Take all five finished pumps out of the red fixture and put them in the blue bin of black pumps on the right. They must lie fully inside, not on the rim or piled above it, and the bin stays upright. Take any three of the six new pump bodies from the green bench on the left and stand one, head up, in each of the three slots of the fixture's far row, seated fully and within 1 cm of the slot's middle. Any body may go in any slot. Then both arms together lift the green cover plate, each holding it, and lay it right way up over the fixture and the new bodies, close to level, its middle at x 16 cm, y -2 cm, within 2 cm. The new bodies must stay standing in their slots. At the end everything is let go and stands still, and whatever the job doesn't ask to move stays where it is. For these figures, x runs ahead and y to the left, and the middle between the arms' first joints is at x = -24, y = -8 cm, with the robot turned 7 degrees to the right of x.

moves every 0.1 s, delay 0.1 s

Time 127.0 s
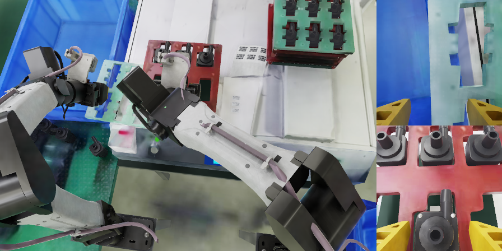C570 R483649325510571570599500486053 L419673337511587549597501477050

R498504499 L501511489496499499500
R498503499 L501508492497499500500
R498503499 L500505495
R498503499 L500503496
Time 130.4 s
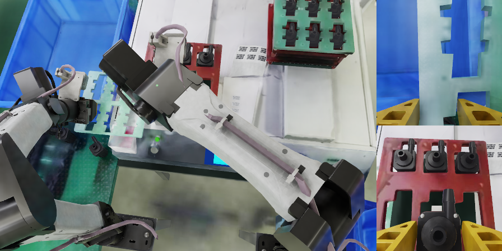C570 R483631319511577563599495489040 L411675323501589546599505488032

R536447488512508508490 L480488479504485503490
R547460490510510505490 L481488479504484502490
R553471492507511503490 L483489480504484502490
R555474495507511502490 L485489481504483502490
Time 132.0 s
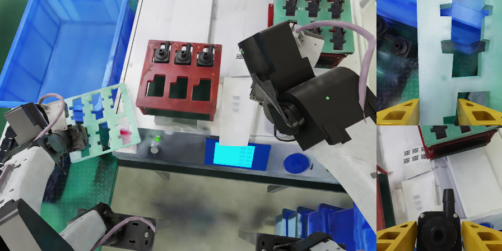C570 R537619309525578557592500460040 L406675301483589543596505527032

R545480489505505499490 L488488500503493505490
R545480487505505499490 L488488500503493505490
R545481486505505499490 L488488501503493505490
R544481485505505499490 L488488501503493505490
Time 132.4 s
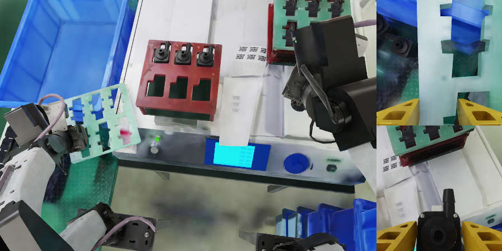C570 R551618307528579554588501453040 L406675301482589543596505528032

R543481483504505498490 L487488501503493505490
R542482481504505498490 L487488501503493505490
R540483479504506498490 L488488501503493505490
R539481477504506498490 L488488501503493505490
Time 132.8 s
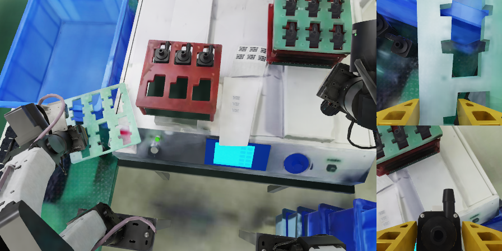C570 R566616303532580550584501445040 L406675301482589543596505528032

R538479476504507498490 L487488501503493505490
R538477476505507497490 L487488501503494505490
R536473474506508497490 L487488501503494505490
R535470472507508496490 L487488501503494505490
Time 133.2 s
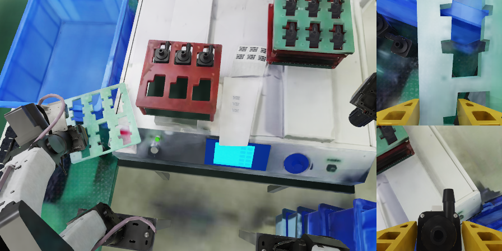C570 R579616297535582544578500437040 L406675301483589543596505528032

R533467472508509496490 L487488501503494505490
R531466470508509495490 L487488501503494505490
R529469467507510495490 L488488501503494504490
R527471465506510495490 L491490502503495503490
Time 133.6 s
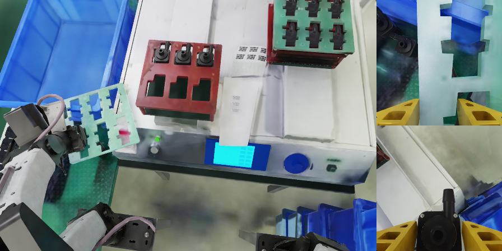C570 R590615288539584538569501428040 L404674300478588542595508531032

R525472464506510495490 L499493505
R523473462506511494490 L503494507503502499490
R520473461505511494490 L504495508503503498490
R518474460504511494490 L504495508503503498490
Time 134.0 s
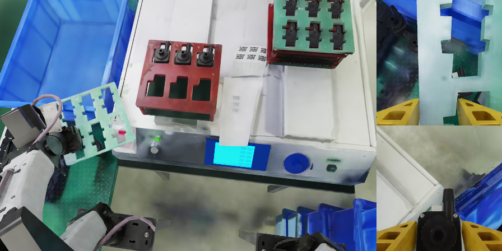C570 R600614277542585531558501418040 L402673299474588541593511536032

R518475460504511494490 L504494508503503498490
R518475460504511493490 L504495508503503498490
R518477461503510494490 L504494508503503499490
R519479462502510495490 L504495508503503498490
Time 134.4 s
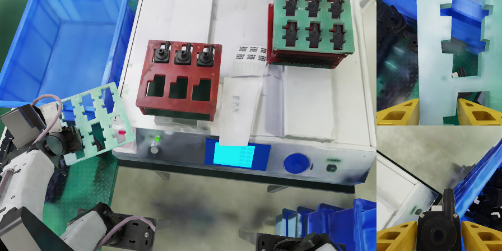C570 R607614264544587522544501410040 L402673299474588541593511536032

R520482463500510496490 L504495508503503498490
R520487464500510497490 L504495508503503498490
R520490463499510498490 L504495508503503498490
R519490463499510498490 L504495508503503498490
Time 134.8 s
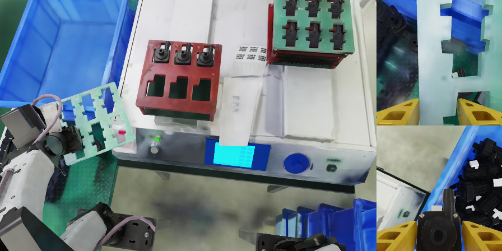C570 R614614251542589514529501404040 L402673299474588541593511536032

R515500470498508500490 L504495508503503499490
R512510476498506503490 L503495507503503499490
R509518479497505506490 L503495507503503499490
R508527481497505509490 L503495507503503499490
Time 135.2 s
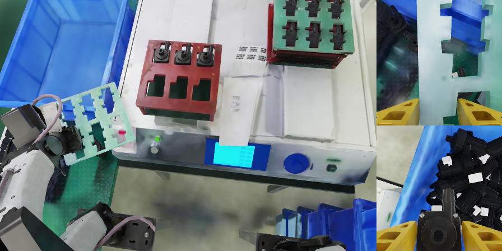C570 R619619241536593508518501402040 L402673299474588541593511536032

R507531484497505510490 L503495507503503499490
R507530486497505509490 L503495507503502499490
R505517490498503504490 L503495507502502499490
R505513491498503503490 L503495507502502499490
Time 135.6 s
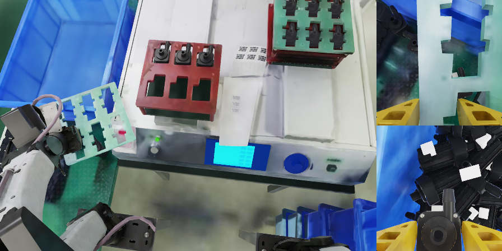C570 R621631237520598504512501401040 L402673299474588541593511536032

R505510492498503502490 L502495507502502499490
R506512492498503502490 L502495506502502499490
R504511493498503502490 L502495506502502499490
R504507493498502500490 L502495507502502499490
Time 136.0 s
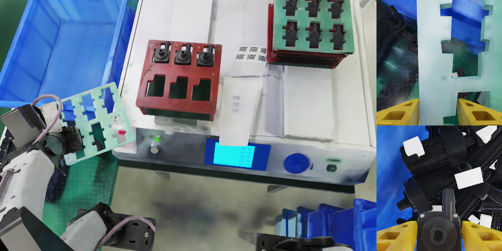C570 R622637235512599502510501400040 L402673299474588541593511536032

R503504494498502499490 L502495507502502499490
R503502494498502499490 L502495507503502499490
R503500495498502498490 L502495507502502499490
R503500494498502498490 L503498506501502499490
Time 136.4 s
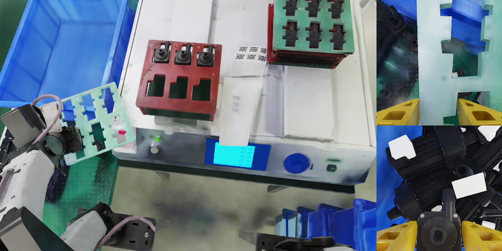C570 R623641235507600502508501400040 L402673299474588541593511536032

R503500494498502498490 L503500505501502498490
R503501494498502499490 L503502504500502498490
R503499495498502498490 L503502505500502498490
R503496495498502497490 L504501505500502498490
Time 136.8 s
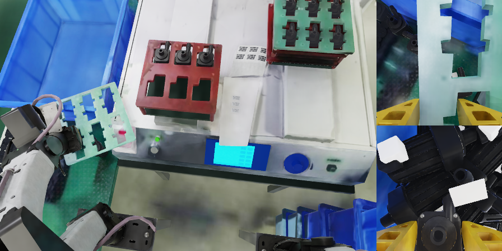C570 R623643234504600502508501400040 L402673299475588541593510536032

R502493496498501495490 L503501505
R502492496498501495490 L502501504
R502492496498501495490 L502501504
R502492496498501495490 L502501504
R502492496498501495490 L502501504
R502492496498501495490 L502501504
R502492496498501495490 L502500504
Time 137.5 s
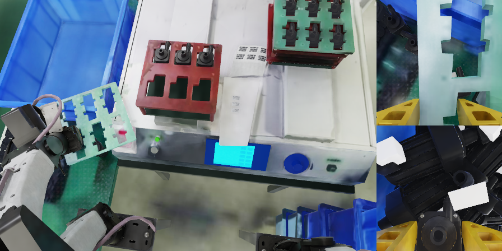C570 R623644234504600502507501400040 L402674299476588541593509535032

R502492496498501495490 L501499503
R501492496498501496490
R500493497499501497490
R500493497499501497490
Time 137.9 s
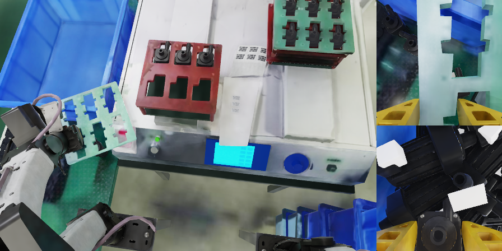C570 R624643234505600502507501400040 L402674300476588541593509535032

R500495497
R500495497
R500495498
R500495498
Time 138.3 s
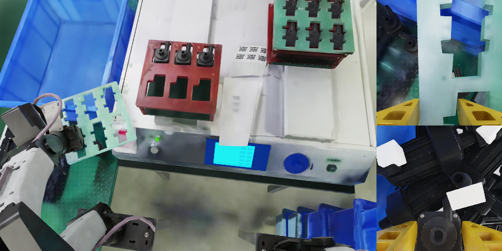C570 R624643234505600502507501400040 L403674300477588541593509535032

R500495498
R500495498
R500495498
R500496498
R500498498
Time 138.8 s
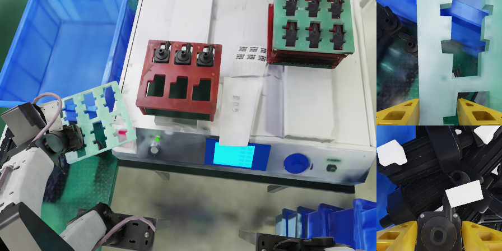C570 R624642233507600501507501400040 L402673300477588541593509534032

hold
hold
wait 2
R500500500500501500516
R500500500500500500516
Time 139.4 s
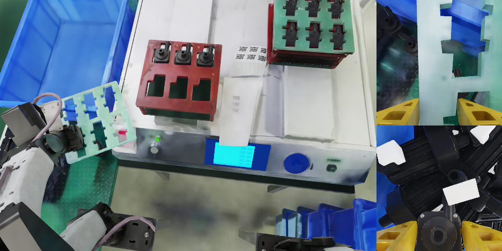C570 R624642233507600501507500400040 L402673300477588541593509534032

R500500500500500500514
hold
hold
hold
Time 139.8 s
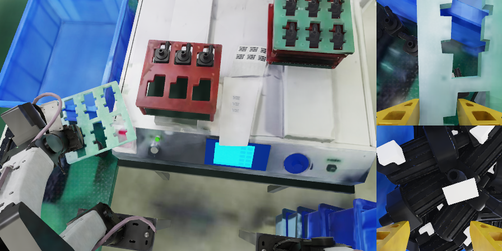C570 R624642233508600501506500400054 L402673300477588541593509534032

hold
hold
R499490500500500496500
R497480500501500491500
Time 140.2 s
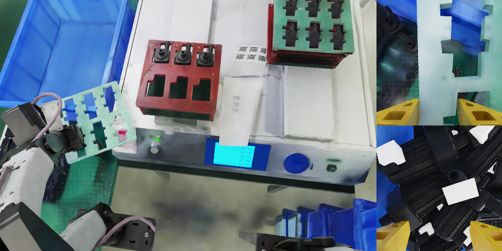C570 R624642233508600501506500400054 L402673300477588541593509534032

R495466500501500485500
R493459500501500481500
R491458504502498480500
R488461508502497481500
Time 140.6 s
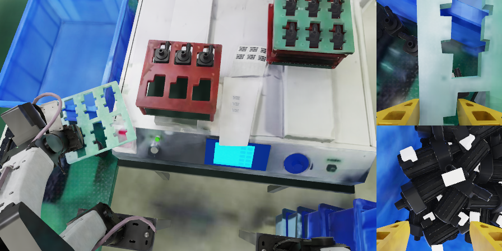C570 R623631233526596502506500400054 L402673300477588541593509534032

R484473520502493486500
R481484531502489490500
R481492535501487494500
R481497536501487496500
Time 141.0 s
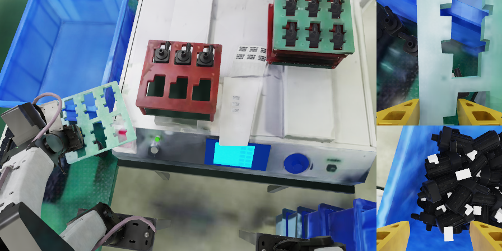C570 R617621239543590507515500401054 L402673300477588541593509534032

R481500537501487497500
R480502537501487498500
R480502537501487498500
R480501538501488498500
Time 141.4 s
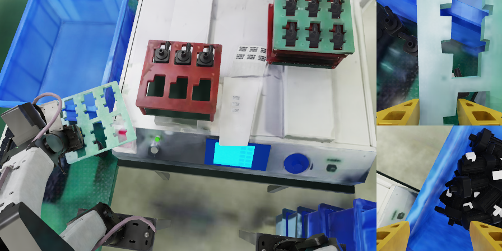C570 R610620251546587516531501405054 L402673300477588541593509534032

R481501537501488498500
R481501537501489498500
R481502537501488498500
R481502536501489498500
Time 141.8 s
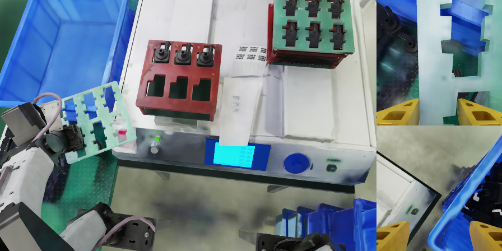C570 R603620264546585525547501412054 L402673300477588541593509534032

R481503536500489499500
R481505537499489499500
R482508539498488500500
R480508537499488499500
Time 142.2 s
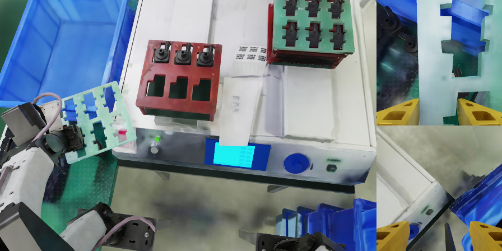C570 R596619276543583534560501420054 L402673300477588541593509534032

R476506536500487499500
R473504533500487498500
R470507531499487499500
R468508529499488499500
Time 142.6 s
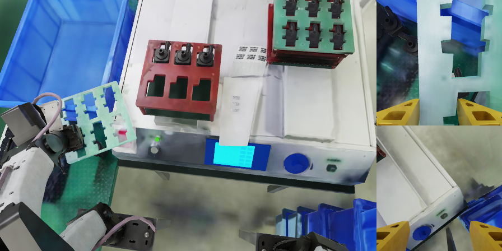C570 R588620287539582543573501431054 L402673300477588541593509534032

R467509527499488499500
R465509523499488499500
R463510520499489499500
R462511518499489499500
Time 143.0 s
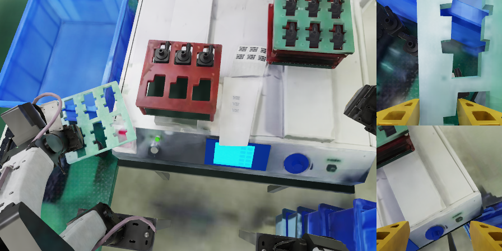C570 R576621295533580550583502444054 L402673300477588541593509534032

R461511515499490499500
R460512511498490499500
R460512510498491499500
R460512507499492499500
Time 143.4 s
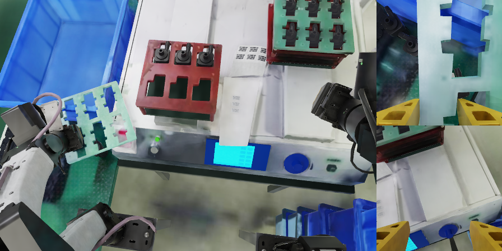C570 R562622299525579555590502457054 L402673300477588541593509534032

R459513505499492499500
R460513503498493499500
R459512502498494499500
R459513501498494498500
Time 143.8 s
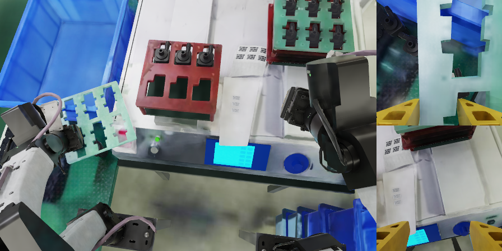C570 R548625300519579558595502468054 L402673300477588541593509534032

R459513499499495498500
R460509500500495499500
R459506501501495500500
R458503502502495500500
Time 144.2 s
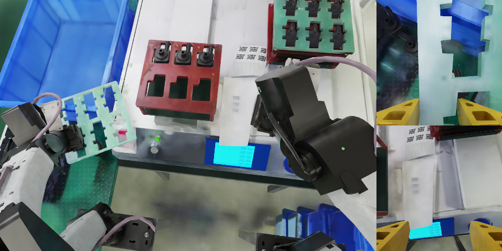C570 R534627299513579560597501477054 L402673300477588541593509534032

R456502502502495500500
R456501503502495500500
R455498504503494501500
R454497504503494502500
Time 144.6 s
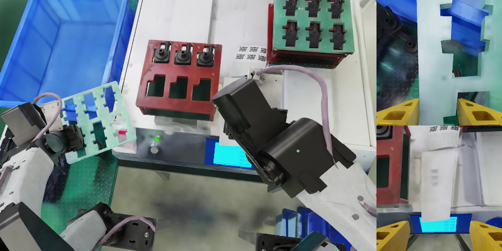C570 R520631298508580560599501486054 L402673300477588541593509534032

R453498503502494501500
R452500502502494501500
R452501502502493501500
R452501501502493501500
